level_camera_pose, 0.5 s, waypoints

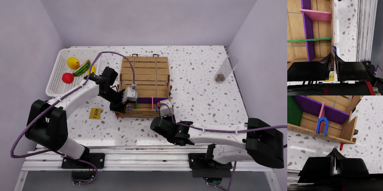R 115 796 308, -7 63 78, 96 -17 23, 0. L -96 756 350, 64 76 -12, -1 -15 -99, 12. Camera 850, 0 87 50, 100 0 0
R529699327493563578596483523000 L476689337564576488499485401012

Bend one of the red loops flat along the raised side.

R528700327493563577596483523000 L476688338564576489498487401012
